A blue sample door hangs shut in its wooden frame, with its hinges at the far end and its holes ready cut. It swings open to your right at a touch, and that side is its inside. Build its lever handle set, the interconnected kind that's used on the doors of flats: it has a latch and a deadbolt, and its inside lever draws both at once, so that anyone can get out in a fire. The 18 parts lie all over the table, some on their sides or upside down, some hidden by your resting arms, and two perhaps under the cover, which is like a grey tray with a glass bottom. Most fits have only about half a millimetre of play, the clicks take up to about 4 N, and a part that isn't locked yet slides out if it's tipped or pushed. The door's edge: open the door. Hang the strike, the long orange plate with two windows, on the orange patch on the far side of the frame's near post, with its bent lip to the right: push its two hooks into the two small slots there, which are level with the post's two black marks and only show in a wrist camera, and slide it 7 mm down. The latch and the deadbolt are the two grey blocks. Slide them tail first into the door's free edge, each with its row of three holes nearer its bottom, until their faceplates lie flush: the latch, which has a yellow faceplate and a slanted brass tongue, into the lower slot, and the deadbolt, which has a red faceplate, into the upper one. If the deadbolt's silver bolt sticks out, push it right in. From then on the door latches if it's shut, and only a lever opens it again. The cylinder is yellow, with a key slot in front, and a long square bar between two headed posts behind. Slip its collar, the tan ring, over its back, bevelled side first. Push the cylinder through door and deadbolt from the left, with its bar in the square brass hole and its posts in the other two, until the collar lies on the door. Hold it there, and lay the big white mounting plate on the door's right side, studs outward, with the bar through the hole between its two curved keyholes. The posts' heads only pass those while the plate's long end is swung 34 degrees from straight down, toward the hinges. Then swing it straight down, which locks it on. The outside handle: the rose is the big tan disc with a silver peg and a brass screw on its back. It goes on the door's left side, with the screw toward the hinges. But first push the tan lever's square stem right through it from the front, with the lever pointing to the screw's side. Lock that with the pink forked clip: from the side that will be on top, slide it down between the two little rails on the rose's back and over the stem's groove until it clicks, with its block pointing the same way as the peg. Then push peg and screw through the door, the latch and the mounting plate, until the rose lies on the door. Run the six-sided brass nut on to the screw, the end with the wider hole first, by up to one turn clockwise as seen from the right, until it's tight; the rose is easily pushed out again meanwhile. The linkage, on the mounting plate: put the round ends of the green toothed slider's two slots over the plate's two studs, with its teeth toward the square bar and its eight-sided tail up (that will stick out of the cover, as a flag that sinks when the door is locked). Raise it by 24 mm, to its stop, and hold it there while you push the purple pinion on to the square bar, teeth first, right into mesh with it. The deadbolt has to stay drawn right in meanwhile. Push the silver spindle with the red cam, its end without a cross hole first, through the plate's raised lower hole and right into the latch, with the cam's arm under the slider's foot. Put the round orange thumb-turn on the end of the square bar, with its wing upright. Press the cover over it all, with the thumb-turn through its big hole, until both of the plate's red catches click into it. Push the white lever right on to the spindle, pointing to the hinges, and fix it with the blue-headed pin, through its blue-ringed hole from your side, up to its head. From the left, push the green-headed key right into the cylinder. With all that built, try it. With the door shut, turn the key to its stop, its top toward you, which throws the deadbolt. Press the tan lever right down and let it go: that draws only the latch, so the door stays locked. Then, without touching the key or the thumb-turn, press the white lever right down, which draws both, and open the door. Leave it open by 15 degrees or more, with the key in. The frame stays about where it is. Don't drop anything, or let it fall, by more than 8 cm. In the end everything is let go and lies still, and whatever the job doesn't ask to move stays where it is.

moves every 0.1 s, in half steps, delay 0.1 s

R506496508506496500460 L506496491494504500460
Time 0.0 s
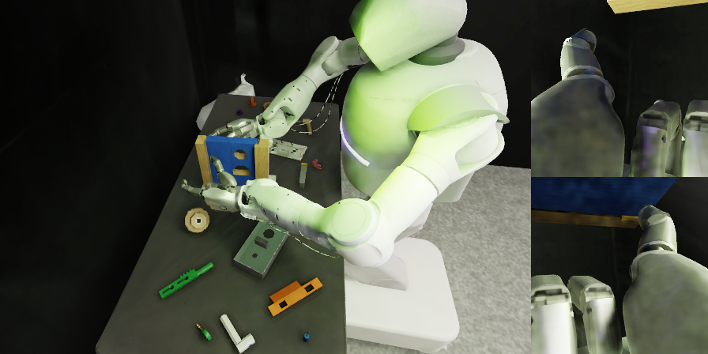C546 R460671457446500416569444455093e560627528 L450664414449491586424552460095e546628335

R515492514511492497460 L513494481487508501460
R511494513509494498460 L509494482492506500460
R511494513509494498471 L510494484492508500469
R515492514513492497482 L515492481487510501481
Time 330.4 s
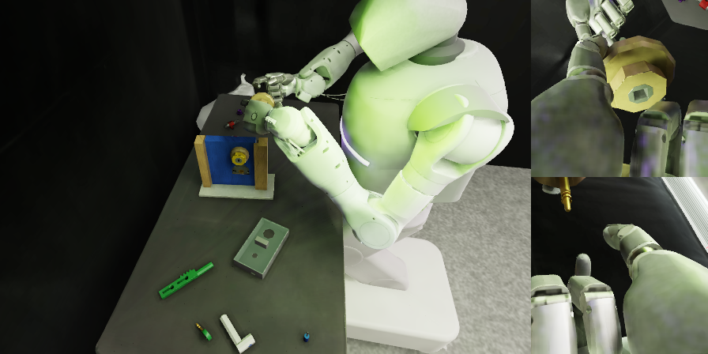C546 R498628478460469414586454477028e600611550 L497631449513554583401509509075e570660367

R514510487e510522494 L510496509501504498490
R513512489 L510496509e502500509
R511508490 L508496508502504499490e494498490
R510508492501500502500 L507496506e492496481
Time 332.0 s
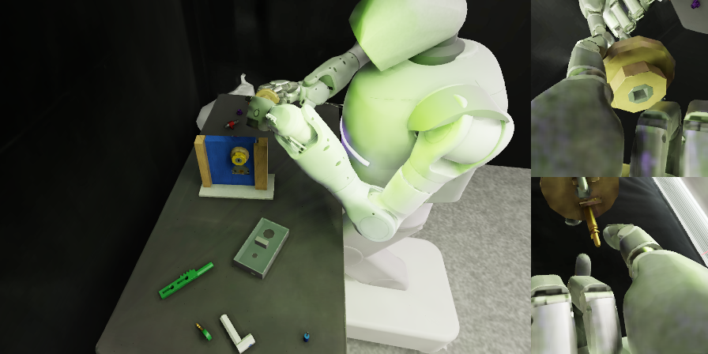C546 R501631471462468413587456478028e605622546 L500630452517552584402511514075e571661372

R498498493e507522489
R498498493e509526488
R498498493
R498498493
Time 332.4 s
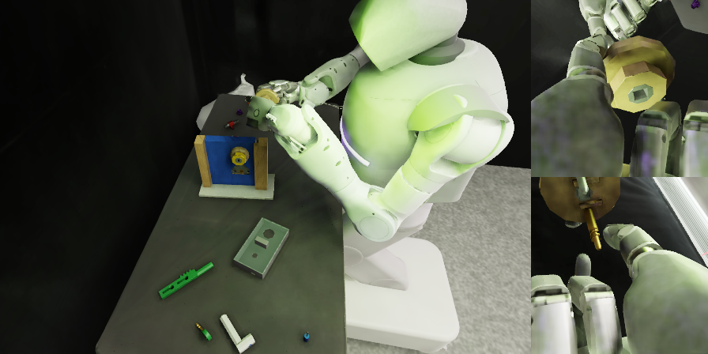C546 R501631470462468413587456478028e606625545 L500630452517552584402511514075e571661372

R499498496
hold
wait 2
R498496491
R493494486
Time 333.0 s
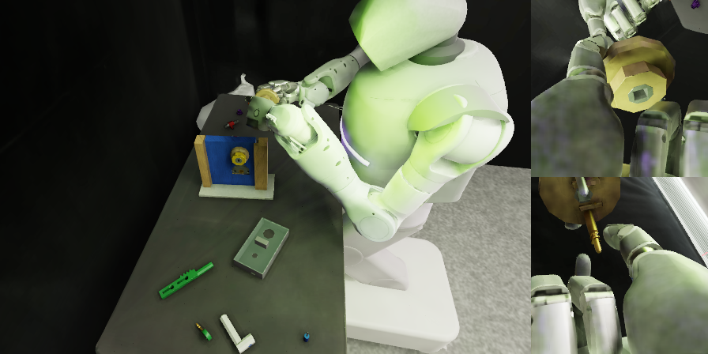C546 R500630469462468413587456478028e605626544 L500630452517552584402511514075e571661372

R493494486
R495496488501498502500
R495496488e501522488
R495494488e502522486
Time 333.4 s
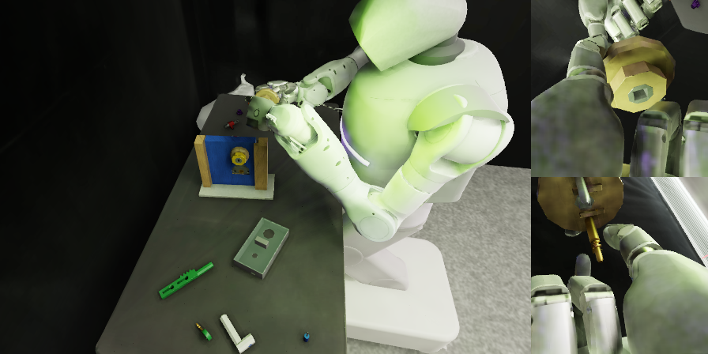C546 R499629466463468413588457478028e604629543 L500630452517552584402511514075e571661372

R496496491
R496496491
R496496491
R496496493
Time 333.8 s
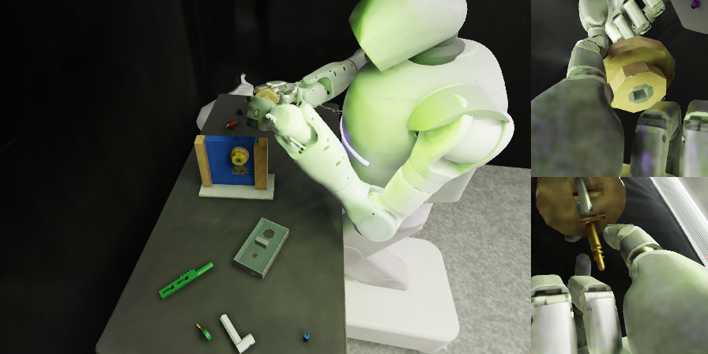C546 R498628464463468413588457479028e604632541 L500630452517552584402511514075e571661372

R498498493
R498498493
R498498493
R499498496
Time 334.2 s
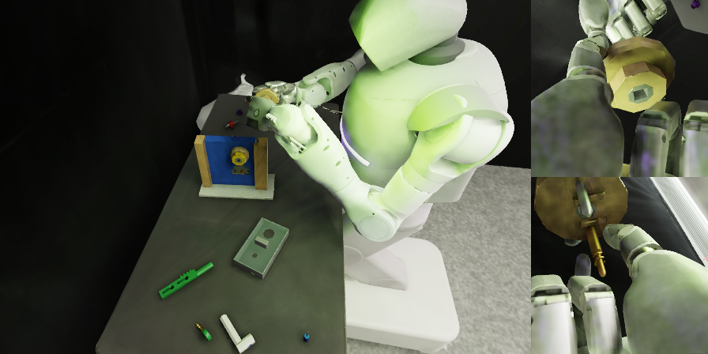C546 R498628463463468413588457479028e603633540 L500630452517552584402511514075e571661372

R499498496
R497498495
R496496493502498501500
R496496493
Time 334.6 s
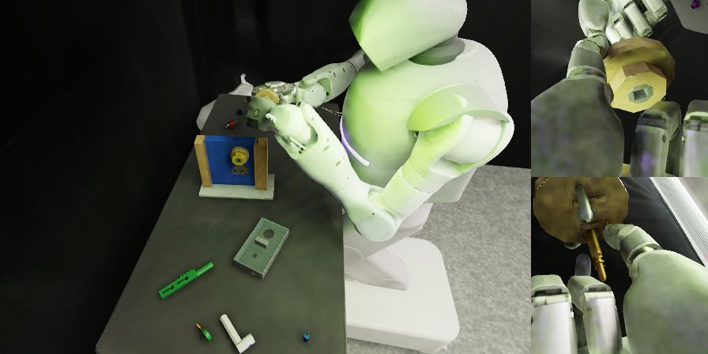C546 R497627462464468412588458479028e602634540 L500630452517552584402511514075e571661372

R498496493
R498498493
R497498495
R499498498500500500471
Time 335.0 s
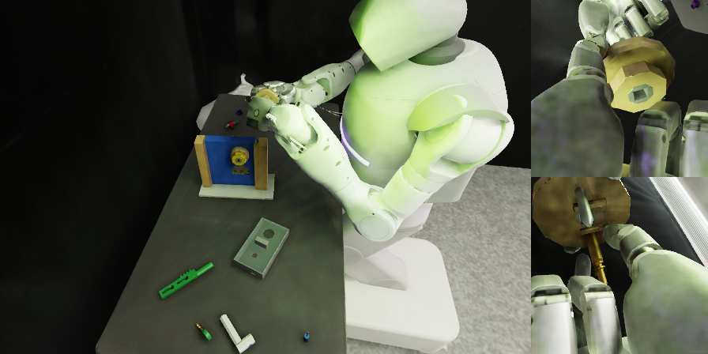C546 R497627461464469412588458479028e601635539 L500630452517552584402511514075e571661372

R500500500500500500471
R501500498500500500494
hold
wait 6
L498500499500500500521
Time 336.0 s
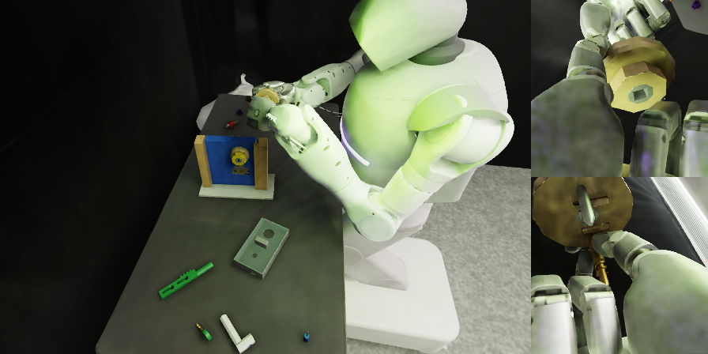C546 R496627461464469412588458479007e601635539 L500630452518552584402511514075e571661372

L498500499500500500521
L498500499500500500519
hold
hold
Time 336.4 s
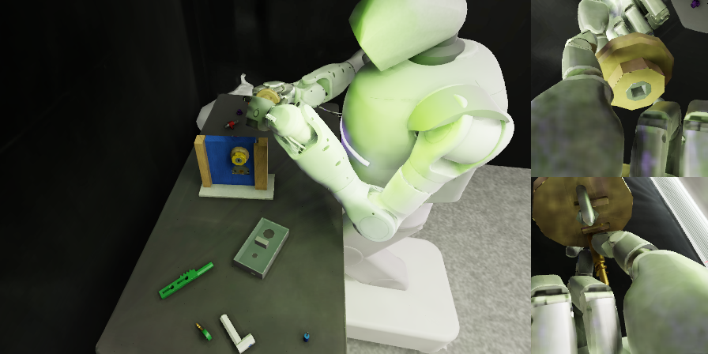C546 R496627460464469412588458479007e601635539 L500630452517552584401511513091e571661372

hold
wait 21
R503506511
R505512522
R504516526
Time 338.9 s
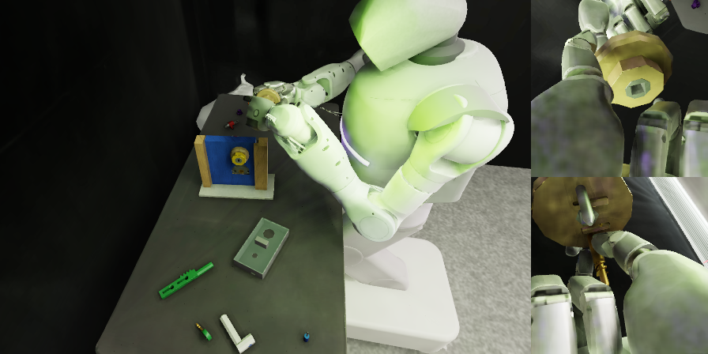C546 R497627462464469412588458479007e602634540 L500630452518552584402511514091e571661372

R504516524
R505516522
R504516524
R504516524502500501496
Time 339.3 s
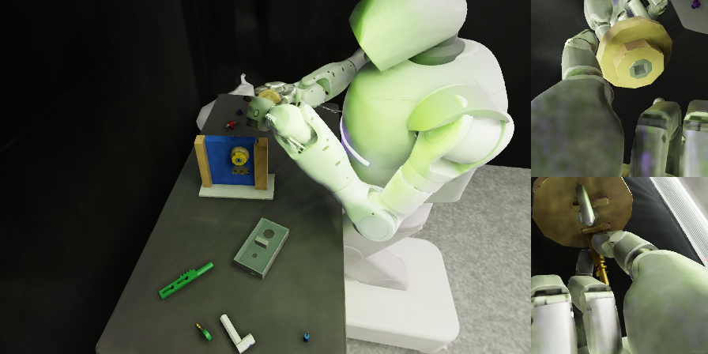C546 R498631467464469412588458479007e604632541 L500630452518552584402511514091e571661372

R504516524
R505514520e517500498
R504518518509500498496e514496502
R502524515518500496496
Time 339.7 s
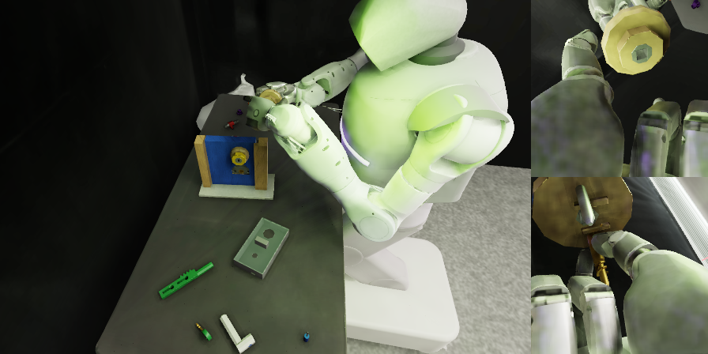C546 R499633471464469412589459479007e606630542 L500630452518552584402511514091e571661372

R502524515519498497496
R501518513513498497496
R499520510516500496496
R501524511522500495496
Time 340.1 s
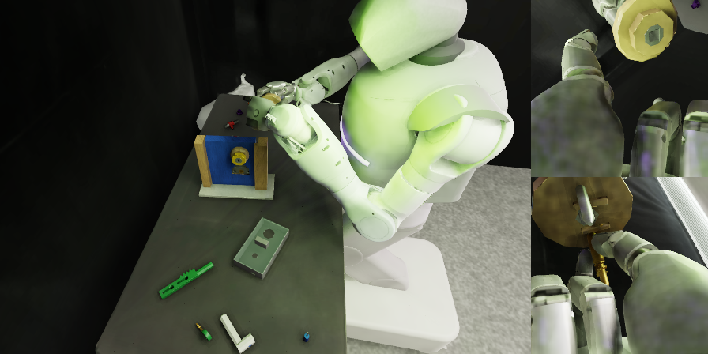C546 R499638473465480408588459475007e607626544 L500630452518552584402511514091e571661372

R501526513524498496496
R500516508515498498496e503492503
R500516508515498498496e503494503
R502524509519498497496
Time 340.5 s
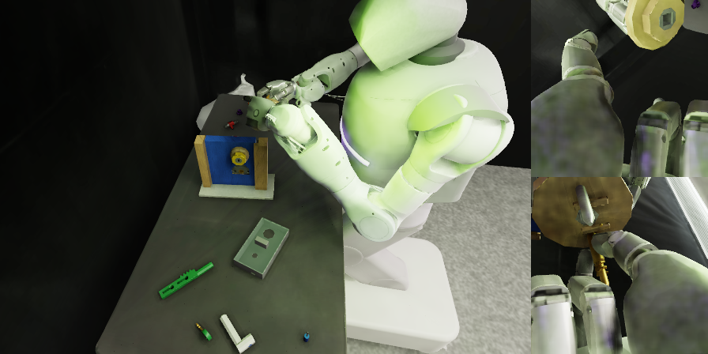C546 R499643475466496406587461470007e607621546 L500630452518552584402511514091e571661372

R501526513524498496496
R500516508515500498496
R500516508515500498496
R499524510521498497496
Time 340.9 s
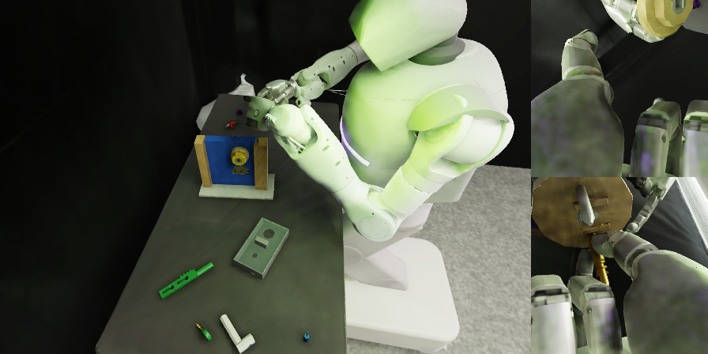C546 R500646477467508406587464466007e606618548 L500630452518552584402511514091e571661372

R499526512524498496496
R500516508515500498496
R500514508515500498496
R501522511519498497496
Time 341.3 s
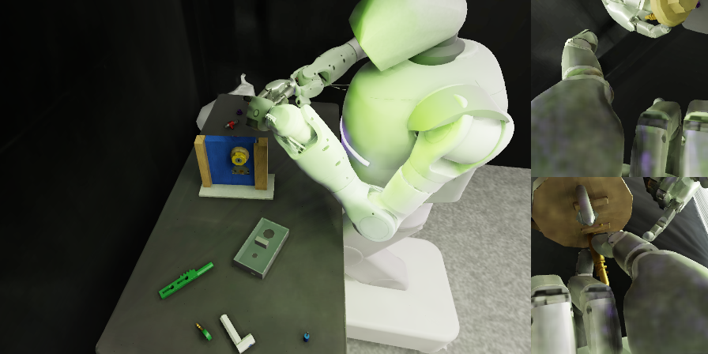C546 R500651479468523408586467462007e605615549 L500630452518552584402511514091e571661372

R501524513524498496496
R500516508515500498496
R500514508515500498496
R501522513519498497496
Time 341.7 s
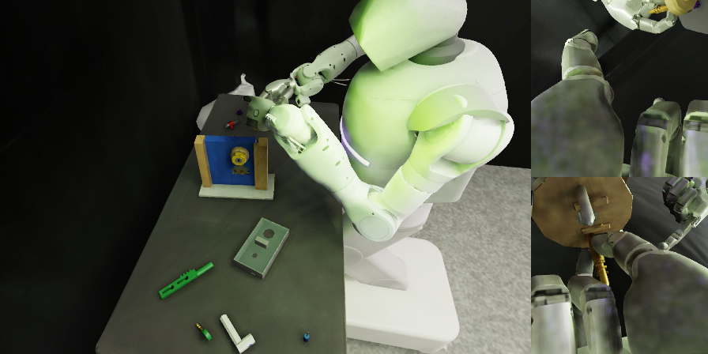C546 R500656481470536412586471459007e605612550 L500630452518552584402511514091e571661372

R499526512523498498496
R500516508515500498496
R500514508513500497496
R499522512520498495496
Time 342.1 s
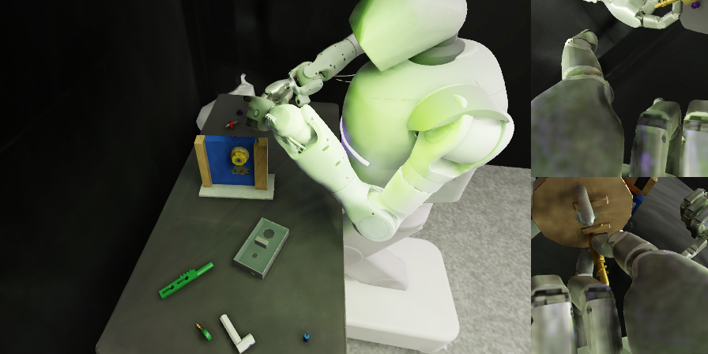C546 R500660483472548417586475456007e604611550 L500630452518552584402511514091e571661372

R501526513524498496496
R500514508515500498496
R500514508515500498496
R499522510521498497496
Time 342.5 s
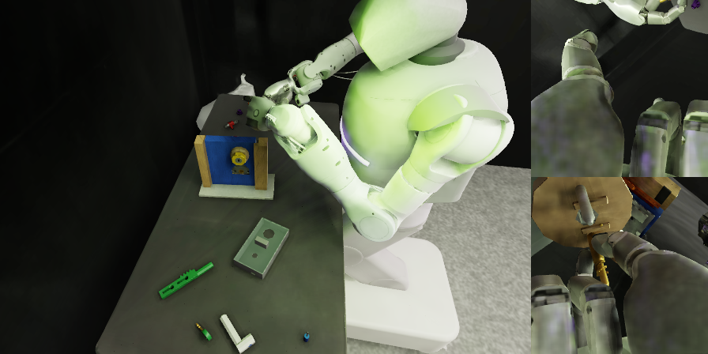C546 R501664485474560424586479454007e603611550 L500630452518552584402511514091e571661372

R499526510522498495496
R500516506513500497496
R500514508515500498496
R499522512521498497496
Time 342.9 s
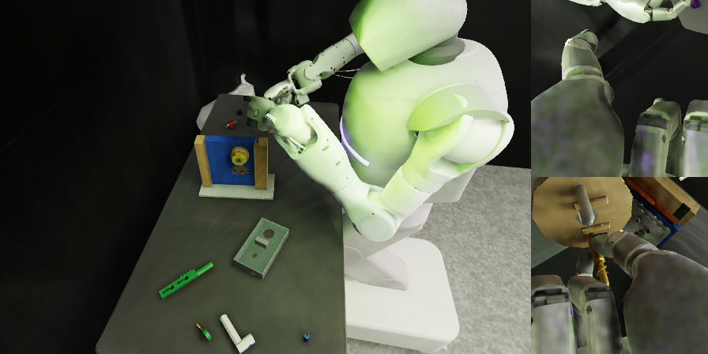C546 R501669486476570433586483452007e603612550 L500630452518552584402511514091e571661372

R499524512521498497496
R500514506513500497496
R500514506515500498496
R501522511521498497496
